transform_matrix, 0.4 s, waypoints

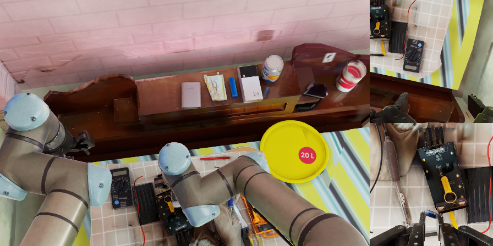R 410 25 72, 0 0 -100, -7 100 0, 18. L 470 300 260, 0 0 -100, -26 97 0, 88. Camera 168 21 1267, 35 -3 -94, -7 -100 0
right matrix: -0.998 -0.068 -0.003 0.410 -0.068 0.998 0.000 0.025 0.003 0.000 -1.000 0.072; gripper: 0.018
left matrix: -0.966 -0.258 -0.004 0.470 -0.258 0.966 -0.004 0.300 0.005 -0.003 -1.000 0.260; gripper: 0.088

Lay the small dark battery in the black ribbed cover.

right matrix: -0.998 -0.057 -0.005 0.404 -0.057 0.998 -0.001 0.126 0.005 0.000 -1.000 0.049; gripper: 0.000
left matrix: -0.964 -0.264 -0.015 0.469 -0.264 0.965 -0.004 0.300 0.016 0.000 -1.000 0.259; gripper: 0.087
